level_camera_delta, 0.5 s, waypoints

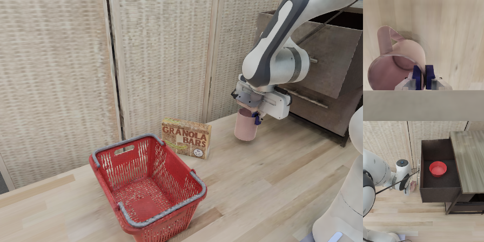R 274 432 743, 0 100 0, 56 0 -83, 6. Camera 544, 1 51 86, 100 -3 0

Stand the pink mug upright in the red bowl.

R479307487501469499494
